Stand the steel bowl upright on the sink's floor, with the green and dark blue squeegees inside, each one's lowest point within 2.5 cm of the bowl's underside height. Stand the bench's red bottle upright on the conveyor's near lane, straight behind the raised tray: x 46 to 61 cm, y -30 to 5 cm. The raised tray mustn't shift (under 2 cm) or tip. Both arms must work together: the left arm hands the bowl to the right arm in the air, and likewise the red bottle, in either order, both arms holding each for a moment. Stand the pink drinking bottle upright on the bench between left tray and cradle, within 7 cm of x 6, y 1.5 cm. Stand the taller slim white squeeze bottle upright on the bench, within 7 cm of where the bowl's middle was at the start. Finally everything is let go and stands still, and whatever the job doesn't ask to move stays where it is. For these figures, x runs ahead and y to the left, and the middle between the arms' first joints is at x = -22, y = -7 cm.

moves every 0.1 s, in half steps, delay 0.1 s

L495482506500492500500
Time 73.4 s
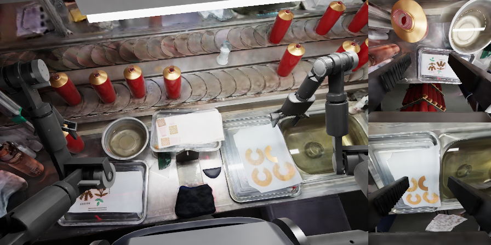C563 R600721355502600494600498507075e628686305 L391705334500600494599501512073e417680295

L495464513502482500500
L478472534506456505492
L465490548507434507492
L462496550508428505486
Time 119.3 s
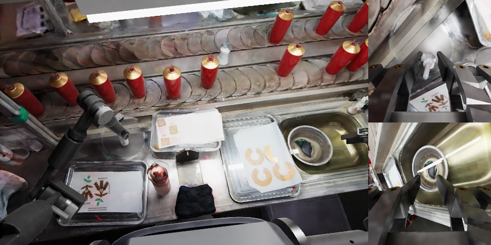C563 R672738347445582516578558477035e683666261 L434738353508599509584498445031e391691284

L508522499
L504514498
L502504498
hold
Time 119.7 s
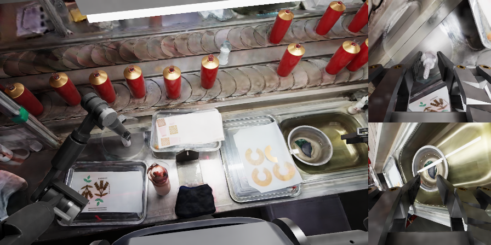C563 R672738347445582516578558477035e683666261 L436741353508599509584498446031e392692283

hold
L500500500500502500522
L498500500500502500522
L498500500500500500521
L500500500500500500507
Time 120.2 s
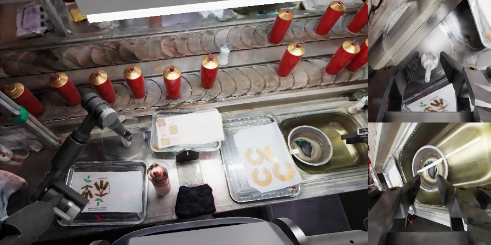C563 R672738347445582516578558477035e683666261 L436741353508599509584498445047e392692283

hold
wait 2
L498470500
L498442500
L493406505
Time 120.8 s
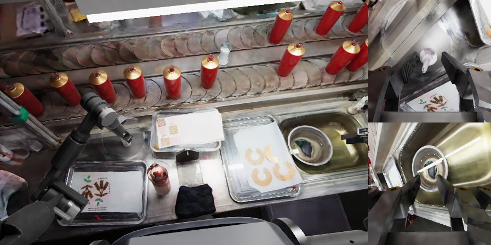C563 R672738347445582516578558477035e683666261 L435739351507599507583498445050e392691284

L489382505
L491400507
L491428507e517476526
L496462504e517490512
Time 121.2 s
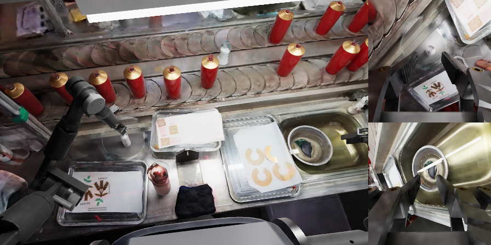C563 R672738347445582516578558477035e683666261 L433719351507599507583498445050e393685291

L504488504
hold
hold
hold
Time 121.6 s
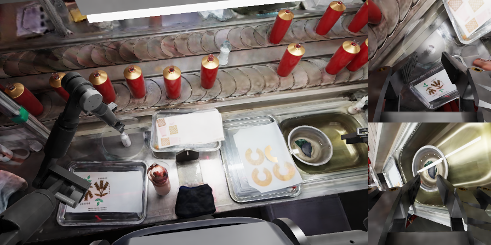C563 R672738347445582516578558477035e683666261 L433716352508599508584498445050e395684292

hold
hold
hold
hold
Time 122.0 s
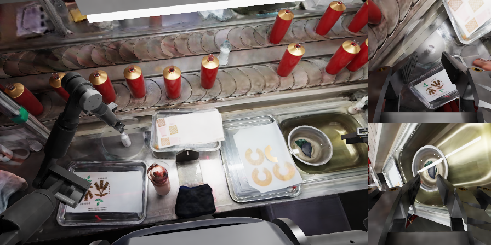C563 R672738347445582516578558477035e683666261 L433716352508599508583498445050e395684292

hold
hold
hold
hold
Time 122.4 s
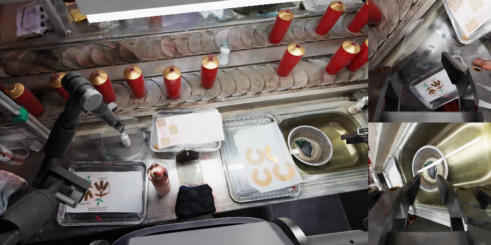C563 R672738347445582516578558477035e683666261 L433716352508599508583498445050e395684292

hold
hold
hold
hold
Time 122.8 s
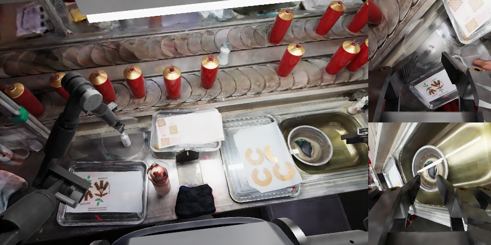C563 R672738347445582516578558477035e683666261 L433716352508599508583498445050e395684292

done
